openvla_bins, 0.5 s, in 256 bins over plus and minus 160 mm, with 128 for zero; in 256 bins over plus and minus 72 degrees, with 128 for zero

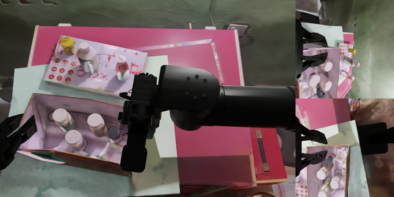R -32 96 756, -9 38 92, -99 -16 -3, 25. L -329 54 777, 26 -52 81, 97 14 -22, 24. Camera 851, 2 -38 -93

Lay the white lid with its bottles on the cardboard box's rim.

144 90 108 114 122 160 120 121 103 99 136 133 128 100
